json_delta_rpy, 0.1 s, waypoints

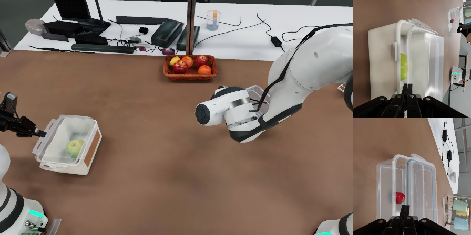R 503 -276 107, 60 -60 -53, 31 -44 84, 1. L 277 540 144, -2 -84 -54, 0 -54 84, 2. Camera -186 -20 863, 63 5 -78, 7 -100 0

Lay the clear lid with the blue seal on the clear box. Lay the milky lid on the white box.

{"right": {"position": {"x": 2.6, "y": 3.6, "z": -17.2}, "rotation": {"roll": 1.6, "pitch": -0.3, "yaw": -0.7}, "grip": 0.01}, "left": {"position": {"x": 10.8, "y": -0.2, "z": -17.9}, "rotation": {"roll": -0.6, "pitch": -1.5, "yaw": 0.2}, "grip": 0.00}}
